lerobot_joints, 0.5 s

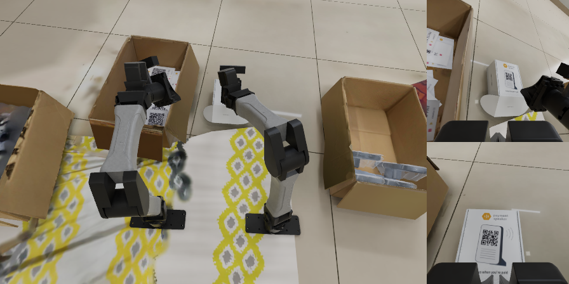R joints 25 109 85 -16 22 15, 482 -41 128, 80 -3 -60, -2 -100 3, 8. L joints 6 79 74 -33 30 -16, 370 153 243, 73 -43 -53, -13 -85 51, 0. Camera -147 22 878, 48 0 -88, 4 -100 2
{"right_j1.pos": 25.3, "right_j2.pos": 109.2, "right_j3.pos": 85.0, "right_j4.pos": -16.0, "right_j5.pos": 21.7, "right_j6.pos": 15.1, "right_grip.pos": 10, "left_j1.pos": 5.8, "left_j2.pos": 79.0, "left_j3.pos": 73.9, "left_j4.pos": -32.8, "left_j5.pos": 29.8, "left_j6.pos": -15.8, "left_grip.pos": 0}

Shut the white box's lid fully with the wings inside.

{"right_j1.pos": 21.9, "right_j2.pos": 91.0, "right_j3.pos": 73.8, "right_j4.pos": -16.3, "right_j5.pos": 19.2, "right_j6.pos": 11.6, "right_grip.pos": 31, "left_j1.pos": 5.8, "left_j2.pos": 79.0, "left_j3.pos": 73.9, "left_j4.pos": -32.8, "left_j5.pos": 29.8, "left_j6.pos": -15.8, "left_grip.pos": 0}
